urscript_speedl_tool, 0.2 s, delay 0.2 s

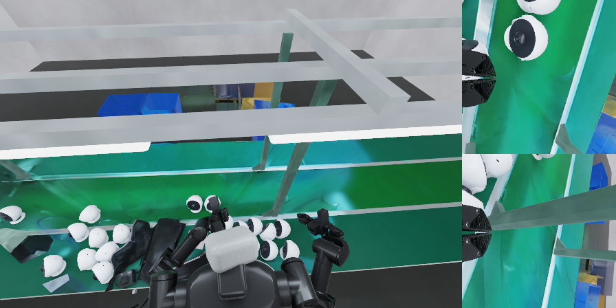R 402 1092 464, -39 59 71, 89 3 46, 0. L -52 1113 514, 10 74 67, 96 -26 14, 0. Camera 1319, -1 75 66, 100 1 0

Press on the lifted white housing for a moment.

speedl(in_tool([0.000, 0.000, 0.000, 0.00, 0.00, 0.00]), a=5) # right
rq_move(255) # right
speedl(in_tool([-0.036, -0.007, -0.021, 0.03, -0.02, 0.03]), a=5) # left
rq_move(143) # left
